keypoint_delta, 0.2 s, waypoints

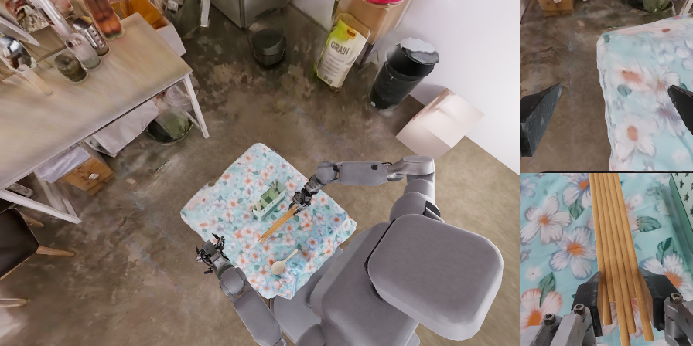R 163 1323 350, -46 79 -41, -65 1 76, 33. L -255 1241 194, -54 59 60, 77 4 64, 88. Camera 1392, 0 92 39, 100 0 0

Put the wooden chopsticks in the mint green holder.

R502498498478500524522500475
